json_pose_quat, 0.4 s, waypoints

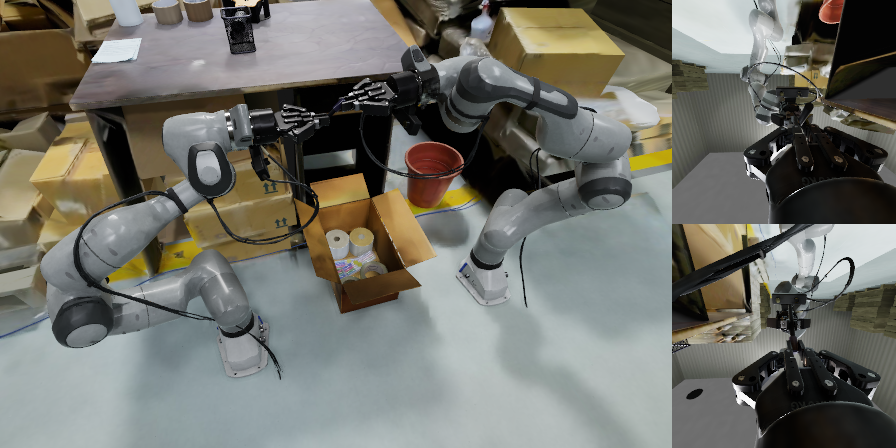R 111 72 780, -4 100 -8, -100 -4 0, 15. L 109 125 749, 4 -100 -7, 100 4 0, 10. Camera -572 286 1195, 62 -18 -76, -27 -96 0
{"right": {"position": [0.111, 0.072, 0.780], "rotation": [0.473, -0.528, 0.509, 0.489], "gripper": 0.015}, "left": {"position": [0.109, 0.125, 0.749], "rotation": [0.489, 0.507, 0.529, -0.474], "gripper": 0.010}}

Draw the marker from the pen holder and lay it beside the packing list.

{"right": {"gripper": 0.040}, "left": {"rotation": [0.490, 0.507, 0.529, -0.473], "gripper": 0.000}}
